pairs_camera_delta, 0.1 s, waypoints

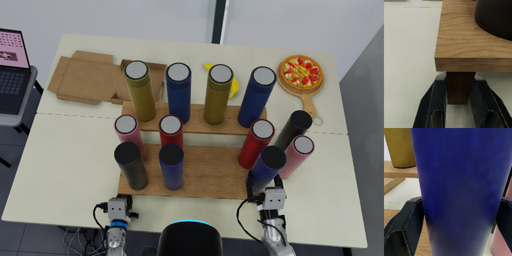R 196 125 879, -5 -89 45, 100 -3 4, 63. L -213 207 1015, 3 -73 68, 100 4 0, 20. Camera 1029, 2 -45 -89

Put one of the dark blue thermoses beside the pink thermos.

R: position x=+60 y=+14 z=+6 rotation rx=-0.8 ry=+5.0 rz=+9.7 grip=-41 | L: rotation rx=+0.5 ry=+0.1 rz=+0.0 grip=-20
